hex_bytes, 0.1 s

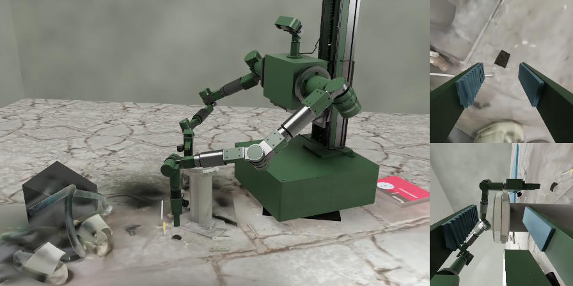R -129 737 1858, 1 0 -100, -1 100 0, 64. L -161 911 1564, -1 99 11, 15 11 -98, 49. Camera 1008, 0 34 94, 100 0 0

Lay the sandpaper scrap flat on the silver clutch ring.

8008008008008008004007EA8038587E579D8BE71D
